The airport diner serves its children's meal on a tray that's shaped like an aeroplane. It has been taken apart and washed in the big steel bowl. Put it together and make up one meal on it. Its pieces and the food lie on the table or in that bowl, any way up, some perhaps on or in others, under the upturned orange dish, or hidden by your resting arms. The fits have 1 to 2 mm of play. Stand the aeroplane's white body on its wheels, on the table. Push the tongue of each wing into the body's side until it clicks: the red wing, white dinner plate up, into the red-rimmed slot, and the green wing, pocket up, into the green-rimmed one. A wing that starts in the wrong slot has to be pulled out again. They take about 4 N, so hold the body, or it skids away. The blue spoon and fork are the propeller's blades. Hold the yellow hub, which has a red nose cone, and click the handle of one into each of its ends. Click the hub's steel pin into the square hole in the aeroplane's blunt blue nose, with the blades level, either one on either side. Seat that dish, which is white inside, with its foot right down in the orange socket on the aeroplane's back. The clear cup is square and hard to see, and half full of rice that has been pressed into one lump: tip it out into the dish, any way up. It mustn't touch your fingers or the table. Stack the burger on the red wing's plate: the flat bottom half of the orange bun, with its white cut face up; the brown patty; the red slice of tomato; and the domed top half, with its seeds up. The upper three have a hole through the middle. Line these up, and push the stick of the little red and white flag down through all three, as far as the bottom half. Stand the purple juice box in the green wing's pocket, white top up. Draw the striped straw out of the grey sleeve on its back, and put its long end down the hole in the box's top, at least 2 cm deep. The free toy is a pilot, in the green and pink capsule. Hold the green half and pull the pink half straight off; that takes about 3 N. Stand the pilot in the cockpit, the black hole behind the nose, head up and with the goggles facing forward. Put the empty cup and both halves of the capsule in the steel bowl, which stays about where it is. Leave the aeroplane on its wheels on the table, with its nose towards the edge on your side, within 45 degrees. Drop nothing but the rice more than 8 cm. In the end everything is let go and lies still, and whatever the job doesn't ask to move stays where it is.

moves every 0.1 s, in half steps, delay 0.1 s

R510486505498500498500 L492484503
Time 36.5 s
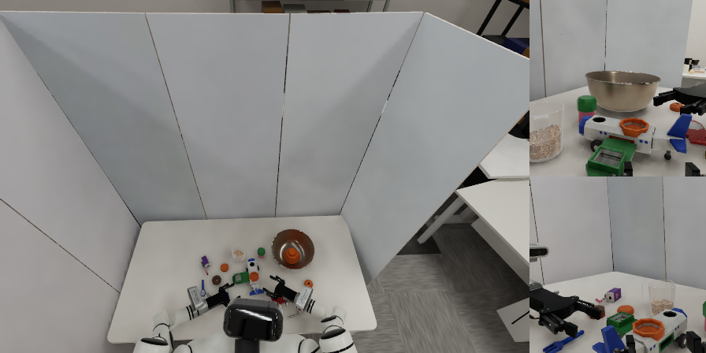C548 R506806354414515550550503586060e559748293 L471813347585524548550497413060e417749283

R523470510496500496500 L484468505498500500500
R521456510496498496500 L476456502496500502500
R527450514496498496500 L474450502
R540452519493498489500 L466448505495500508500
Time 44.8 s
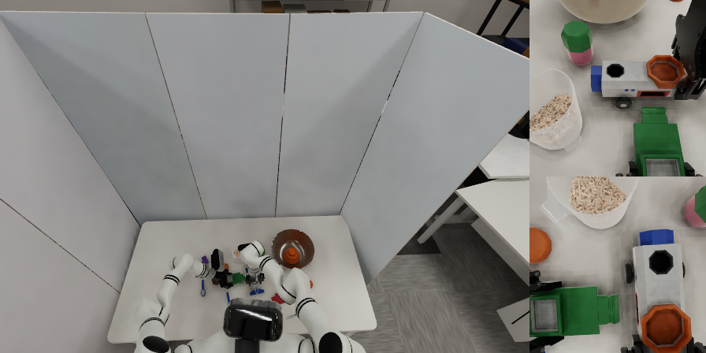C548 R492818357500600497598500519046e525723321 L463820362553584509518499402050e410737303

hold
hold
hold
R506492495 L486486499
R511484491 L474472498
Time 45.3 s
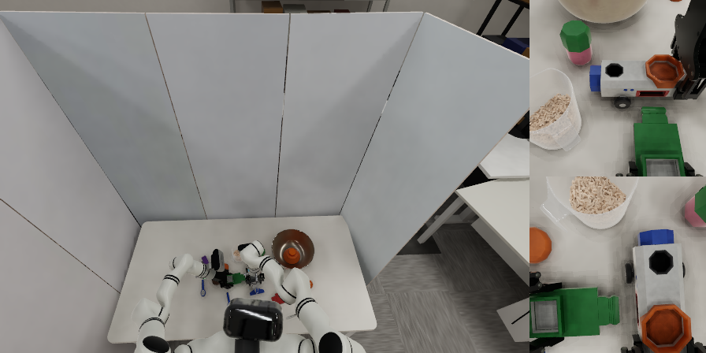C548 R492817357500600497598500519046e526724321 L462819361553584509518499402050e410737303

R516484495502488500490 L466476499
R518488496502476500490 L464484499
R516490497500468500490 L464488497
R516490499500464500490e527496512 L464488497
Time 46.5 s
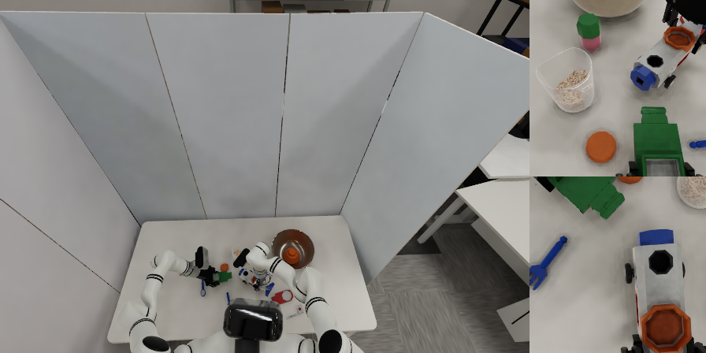C548 R499812354502600498549500587046e539727323 L447812361553585509518499402050e401734301

R502494504500440500490e513480515
R499490510502440502490
R497492508502438502490 L498500498
R497494508500438502490 L498500496500502500490
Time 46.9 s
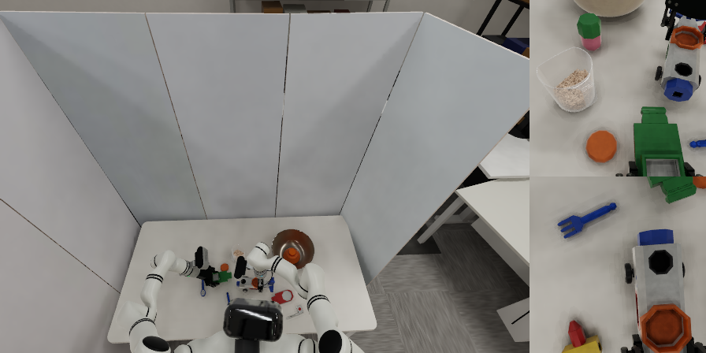C548 R500812354503600499504501600046e540724325 L447812361553584509518499402050e401734301

R495496508500440500490 L499498494500506500490
R495496510502440500490 L501496494500508500490
R491496511502440502490 L509496493500512500490
R491496511500440502490 L515498491500514500490
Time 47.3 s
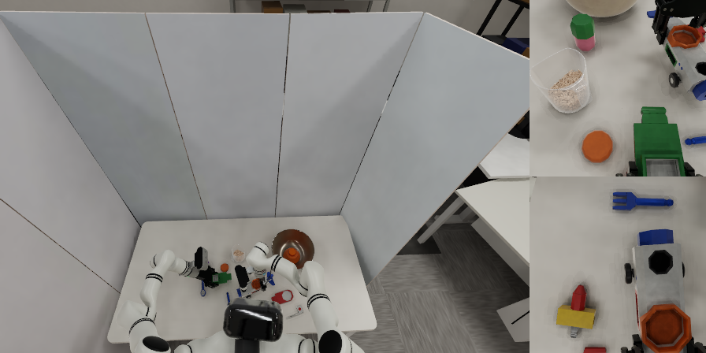C548 R499812355503600500458501591046e540722326 L447812360553584507514499401050e401733302

R489498511500442500490 L523500490500514502490
R489500511502446500490 L531502489498516502490
R485500511502448502490 L537504489500516502490
R485502509500448500490 L539504489500516500490
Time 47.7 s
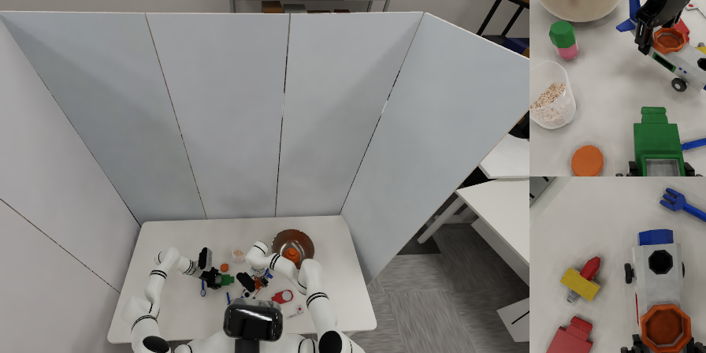C548 R497812357502600501424501565046e539720327 L451812358553585501504499400050e404732305

R485502511500452500490 L537508489500516500490
R483502510500456500490 L537508491500514500490
R483504510500460500490 L535512491500512502490
R481506508500462502490 L530514493500512502490
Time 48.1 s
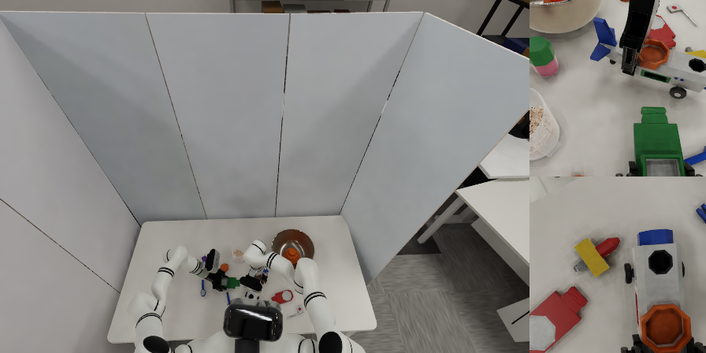C548 R495813359502600502406501534046e535718327 L458814356552585496495499400050e408732307

R481510508500466502490 L522516494500510500490
R481514510500472500490 L516516497
R486508505500486500490 L510510497
R490500497 L506502499
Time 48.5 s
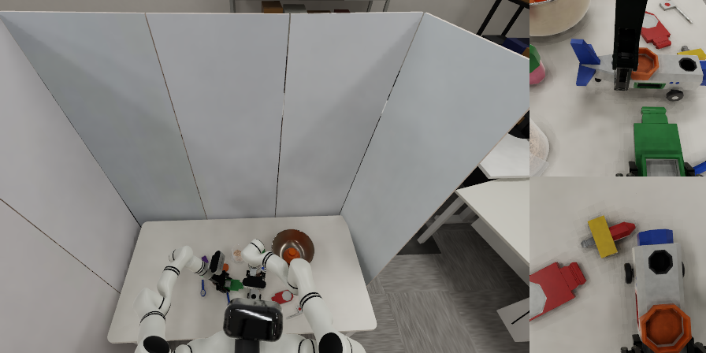C548 R493815361501600502401501512046e530717326 L461817355552585493490498401050e411732309

R496498498
hold
hold
hold
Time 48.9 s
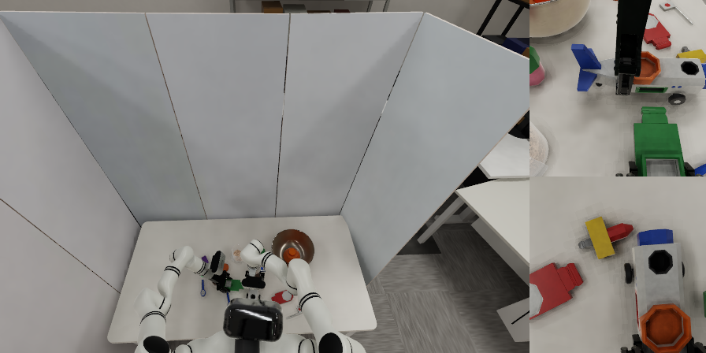C548 R492815361501600502401501512046e529717326 L462817355552585493490499401050e412732310

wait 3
R498504500 L504504500
R498508500 L510508499
R498510498 L514508499
R498510498 L512506499
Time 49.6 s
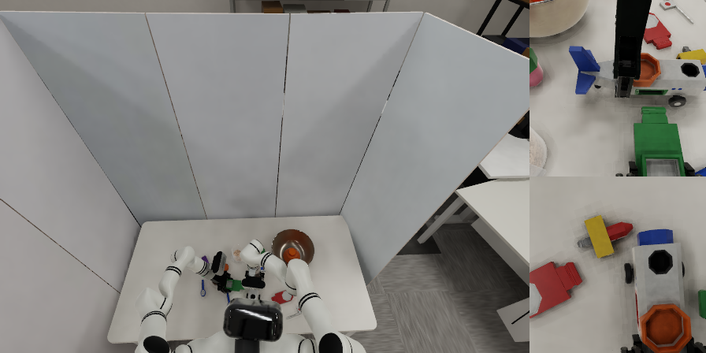C548 R492816361501600502401501511046e528717326 L463818355552585493489499401050e412733310

R498508498 L508504499
R498506498 L508506497
R498504498 L510508499498500500490
L510506499e511496509
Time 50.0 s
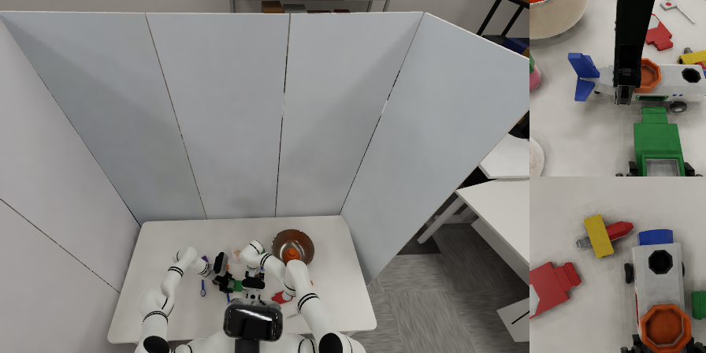C548 R492817361501600502401501511046e527718325 L465819354552585493489499401050e414733310

L508500501
hold
hold
hold
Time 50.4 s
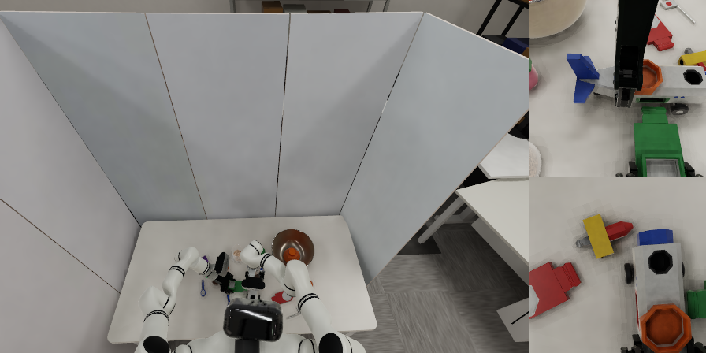C548 R491817361501600502401501511046e527718325 L466820354552585493489498401050e415733311

L504498500
L508498499
L510500499
L508500497
L510500497
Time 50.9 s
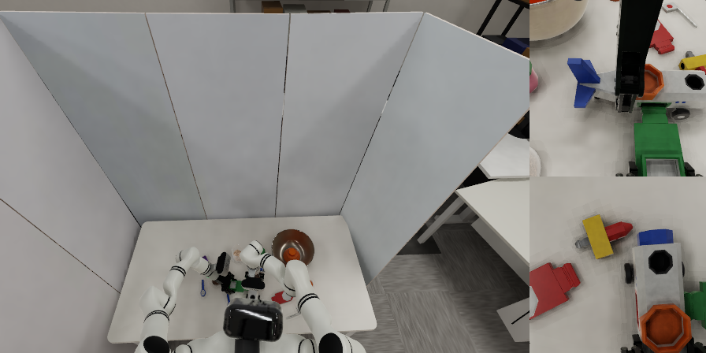C548 R491817361501600502401501511046e527718325 L467819354552585493489498401050e415733311

L514500497
L516502497
L516500499
L514500499
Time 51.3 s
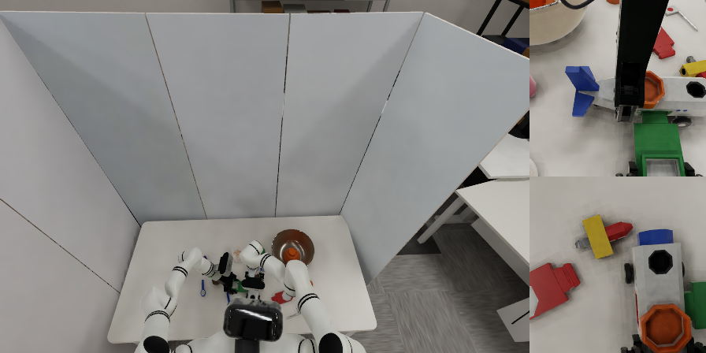C548 R491817361501600502401501511046e527718325 L470819354552585493490498401050e416733310

L514500499
L510500499
L512500499
L514500499
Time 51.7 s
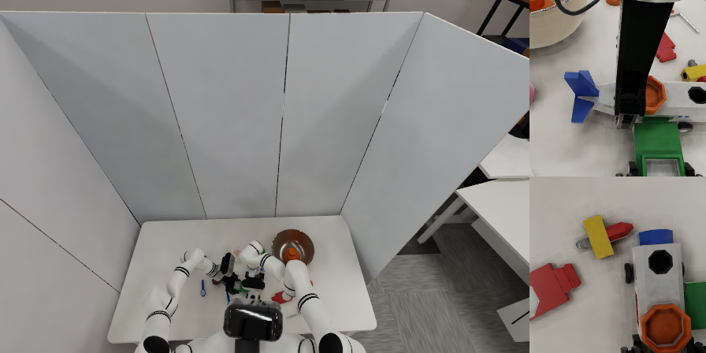C548 R492817361501600502401501511046e527718325 L472819354552585493490498401050e417734310

L512500499
L506500499
L504500500
L504498500
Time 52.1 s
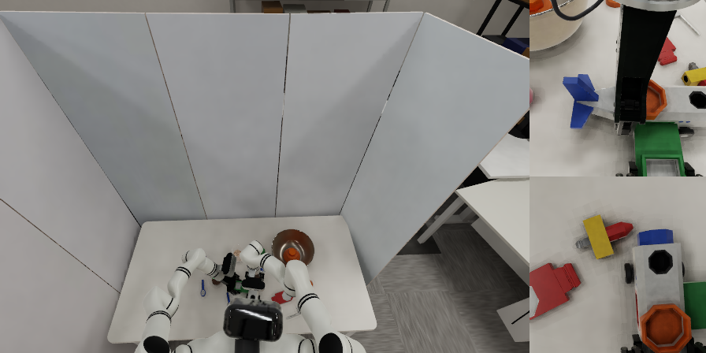C548 R492817361501600502401501511046e527718325 L473819353552585493490498401050e418734310

L504498500
hold
hold
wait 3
R498500500500502502515
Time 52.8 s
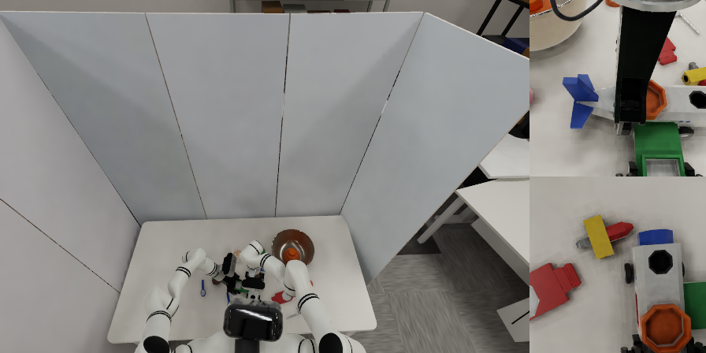C548 R492817361501600502401501511046e527718325 L473819353551585493489498401050e418734310

R498500500500502502515
R500500502500500500511
R504500502
hold
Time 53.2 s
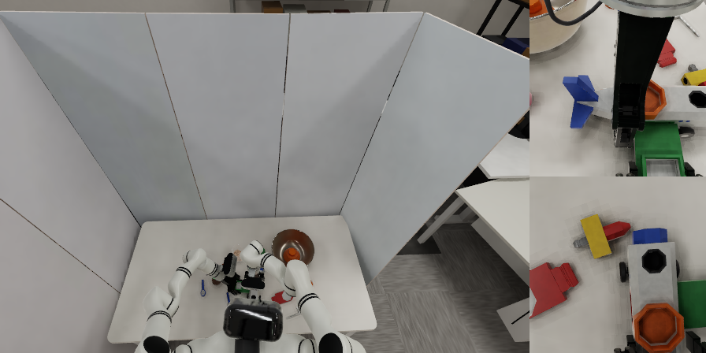C548 R491817361500600502401500512059e528718325 L474819353552585493489498401050e418734310

R504502498
hold
hold
hold
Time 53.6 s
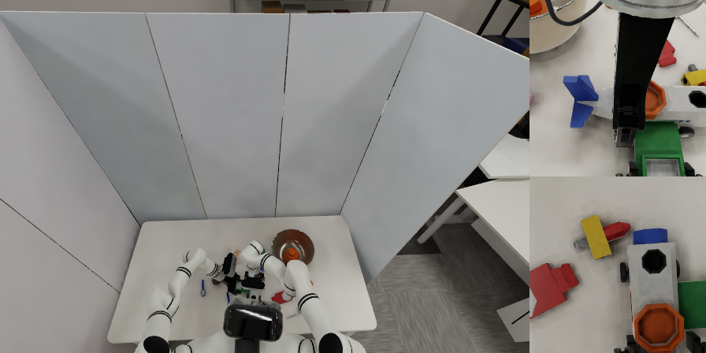C548 R491817361500600502401500512059e528718325 L474819353552585493489498401050e418734310

hold
R502486500
R502474500
R502462504
R505454506
R508454505500504502500
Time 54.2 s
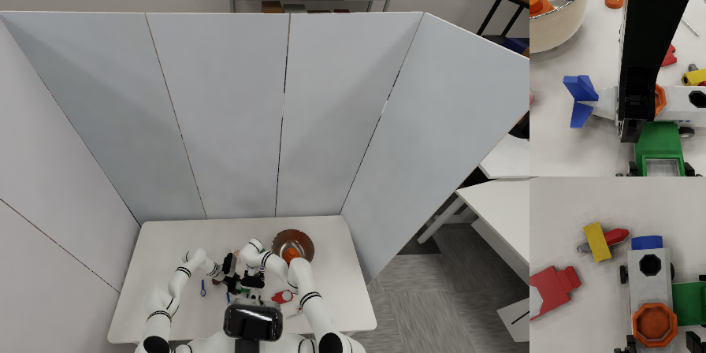C548 R491812360501600502401500512059e531717327 L474819353552585493489498401050e418734310

R510460501498506502500
R526476494493518507500 L500502504
R537490487489530511500 L501502508
R555504485485538511500 L503498514
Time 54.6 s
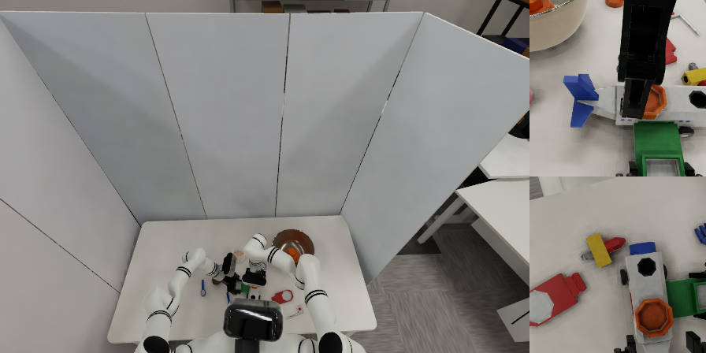C548 R494805359497600498402497521059e539716329 L474820354552585492489498401050e418734311

R559510481483542514500 L503500516
R563512480483546514500 L506500518
R563514480483546514500 L506498518
R560514479483544514500 L504498518
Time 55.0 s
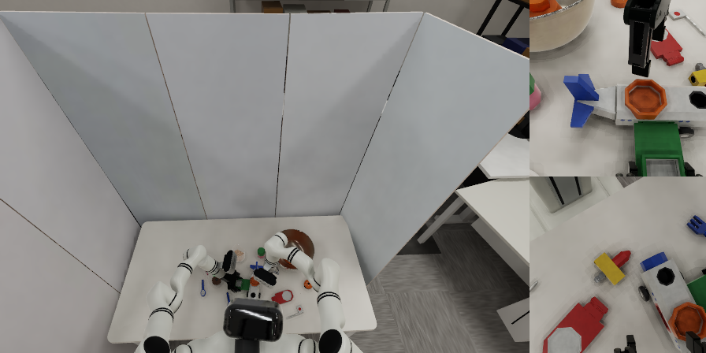C548 R503807355487599490412493547059e553720328 L474820356552585492490498401050e421732314

R560514479483544514500 L504500518
R560512479483544514500 L505500516
R560514479481546514500 L505498514
R560514479483546514500 L505498510
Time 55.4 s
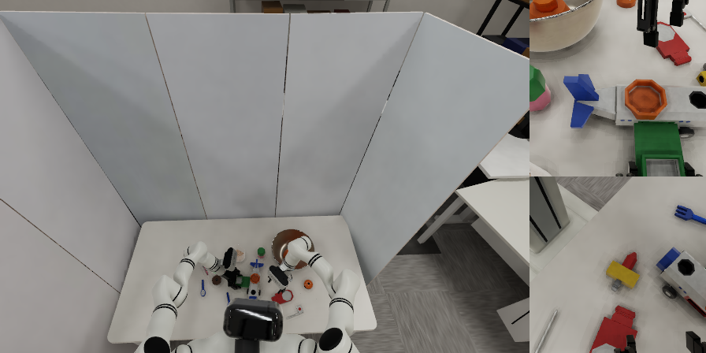C548 R516809350471594484435493576059e570726320 L474820360552585492489498401050e425727318

R560514479483546514500 L505500506
R553512481485538513500 L504500504
R545510486487532511500
R529506491491522507500 Le494504497
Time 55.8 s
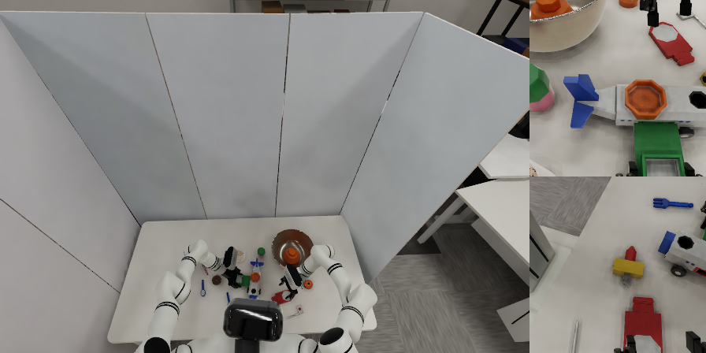C548 R527812346457589484461498592059e580729311 L474819361552585493489498401050e428725320

R522504494494516505500 Le492506495
R510500497498508502500 Le492506495
R506502499 Le492506495
Le490506495
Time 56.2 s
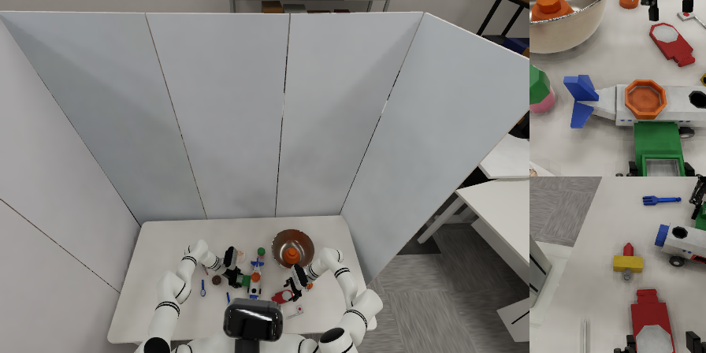C548 R530813345453587485470500595059e583730307 L475819361552585493489498401050e428725320

Le490506495
Le490506495
Le490506495
Le490508495
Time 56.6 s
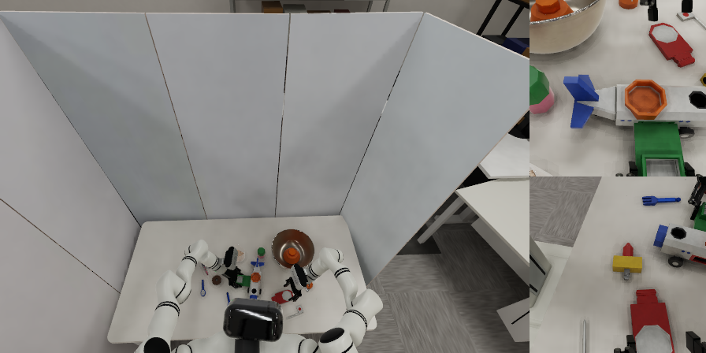C548 R530813345453587485470500595059e583730307 L475819361552585492489498401050e428725320

R490518497 Le490506495
R477536492 Le490506495
R473540488 Le492506495
R475536490 Le492508495
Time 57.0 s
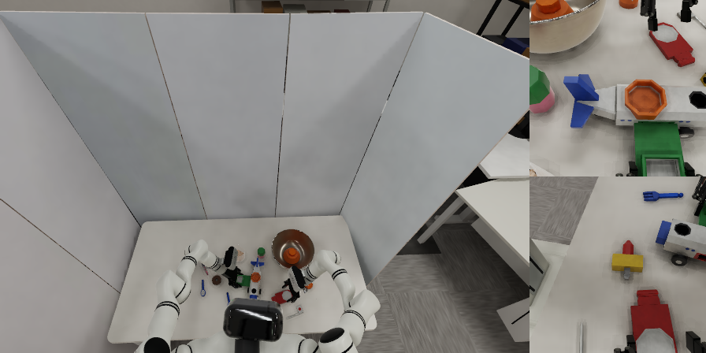C548 R528817344453587485470500595059e581732307 L475819361552585493489498401050e428725320

R481528494 Le492508495
R486518495 Le492508495
R492508497 Le492508495
R496504498 Le492506495
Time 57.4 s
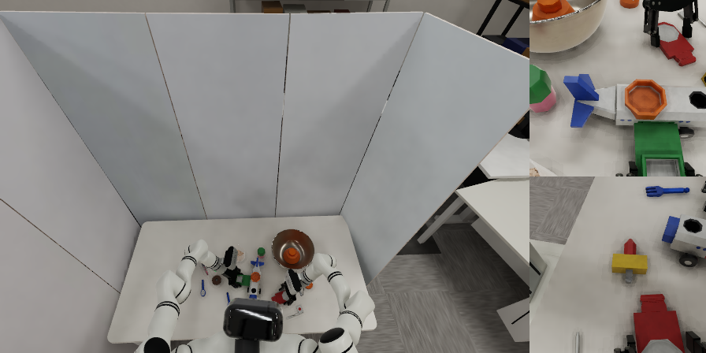C548 R525822343453587485470500595059e578734307 L474819361552585493489498401050e428725320

R498502498500500502474 Le492506495
R498500498500500502474 Le492506495
R498500498500502500483 Le492506495
R498500500500500500485 Le492506495
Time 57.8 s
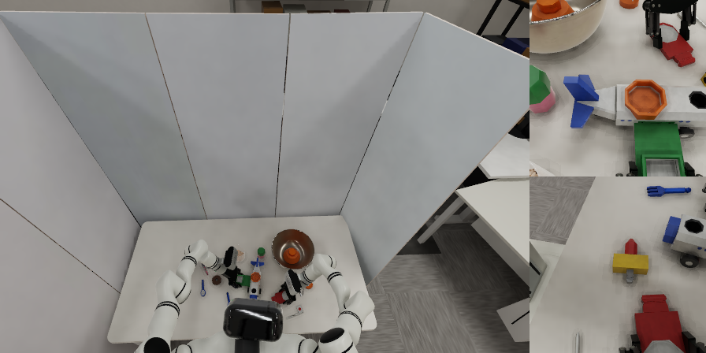C548 R525822343453587485470500595050e578734307 L475819361552585493489498401050e428725320

R500500500500500500485 Le492506495
R500500500498500500485 Le492506495
Le492506495
Le492506495
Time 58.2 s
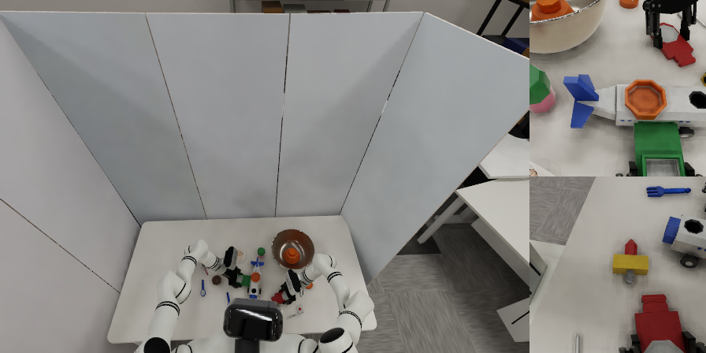C548 R525823343453587485470500595050e577734307 L475819361552585493489498401050e428725320

Le492506495
Le492506495
R500488500 Le492508495
R500476500 Le492508495
R500464504502502500490 Le492508495
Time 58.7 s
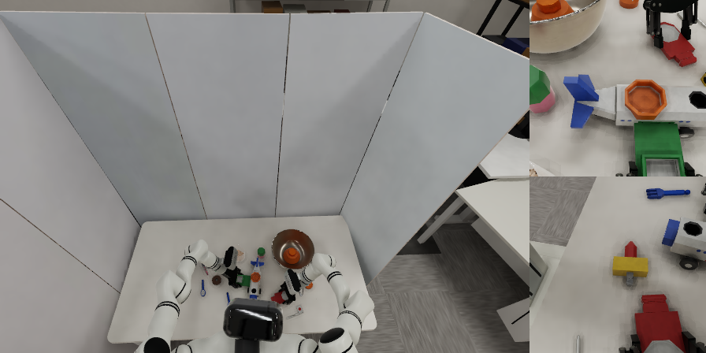C548 R524821343453587485470501595050e578734307 L475819361552585493489498401050e428725320

R499462508502506500490 Le492506495
R488474527500522500490 Le492506495
R480488544500538500490 Le492506495
R471494553502542500490 Le492506495
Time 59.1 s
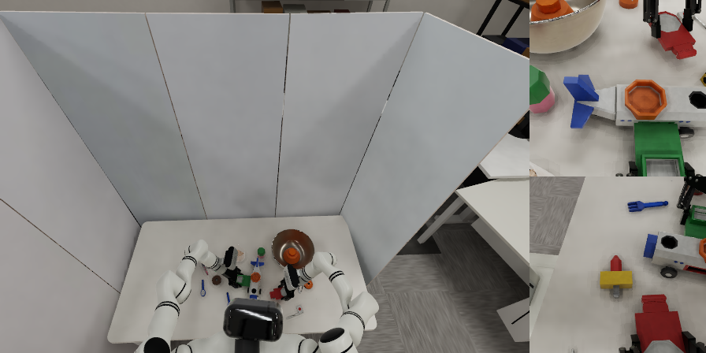C548 R522815347451587491483501598050e580733306 L475819361552585493489498401050e428725320

R465496553502544500490 Le492506495
R465502539502528500490 Le492506495
R468510519502512500490 Le492506495
R475512508 Le492506495
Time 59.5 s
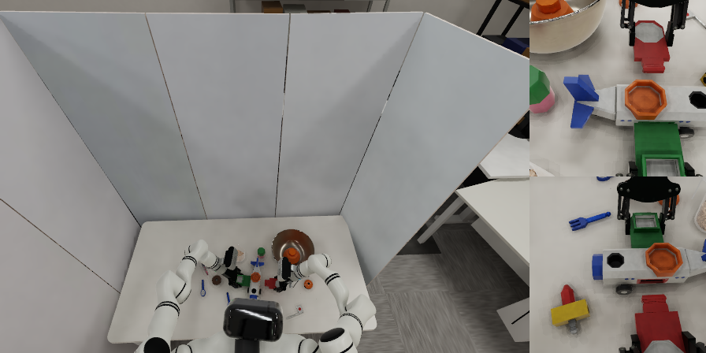C548 R516815356451587504508500600050e578736305 L475819361552585493489498401050e428725320

R480510502 Le492506495
R492506501 Le492506495
Re492506497 Le492506495
Re492506497 Le492506495
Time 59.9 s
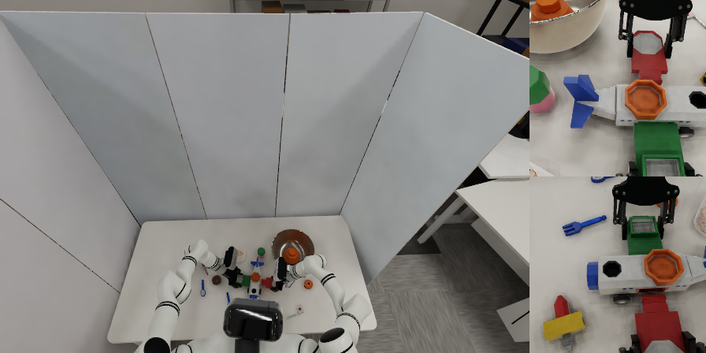C548 R513816357451587505510499600050e575737305 L475819361552585493489498401050e428725320

R500502496 Le492506495
Le492506495
Le492506495
Le492506495
R494502501 Le492508495
R488502501 Le492508495
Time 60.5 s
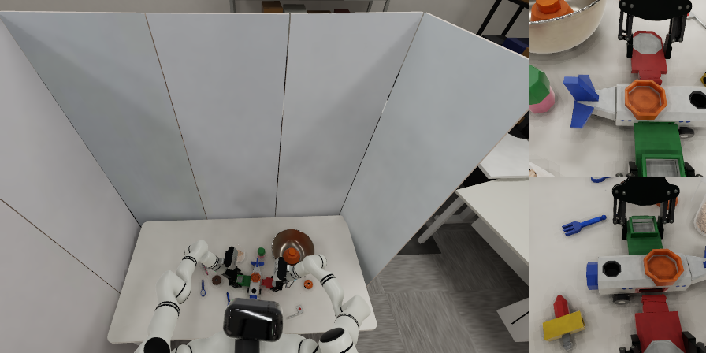C548 R513817357451587505510500600050e574737305 L475819361552585493489498401050e428725320

R482500502 Le492508495
R482500504 Le492508495
R482500504 Le492508495
R482500502 Le492508495
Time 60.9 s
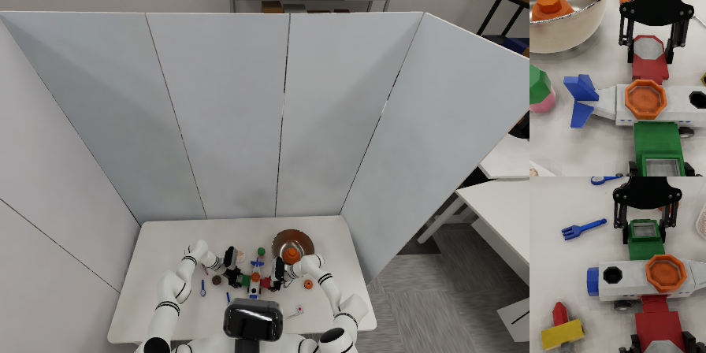C548 R510817357451587505510500600050e573738306 L475819361552585493489498401050e428725320

R482500502 Le492508495
R484500501 Le492506495
R488498501 Le492506495
R486498501 Le492506495
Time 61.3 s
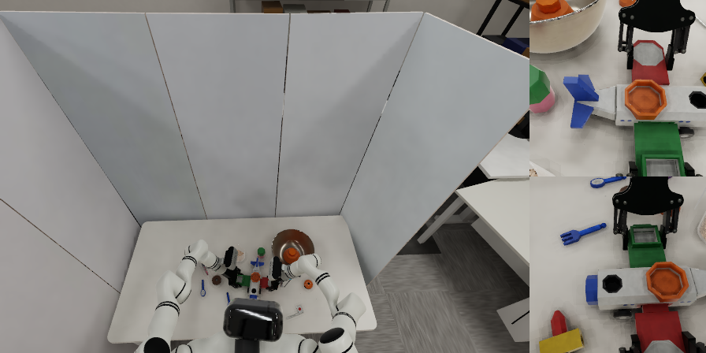C548 R508817357451587505510500600050e571738307 L475819361552585493489498401050e428725320

R482498502 Le492506495
R484498501 Le492506495
R490500501 Le492506495
R496500500 Le492506495
